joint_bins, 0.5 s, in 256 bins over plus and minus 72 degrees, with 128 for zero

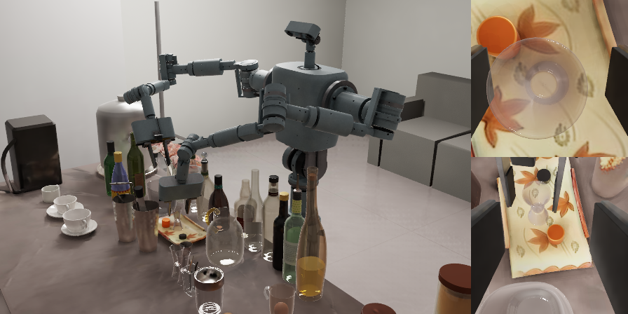R joints -9 41 11 -91 110 65 -46, 522 -228 251, 9 61 -79, 99 -15 0, 47. L joints -17 110 -146 58 31 49 52, 512 -126 89, -11 -43 -89, -96 27 -1, 61. Camera 1333 1480 958, -52 -78 -34, -83 56 0

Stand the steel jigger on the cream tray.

128 128 128 128 128 128 128 134 120 124 125 133 126 133 128 179
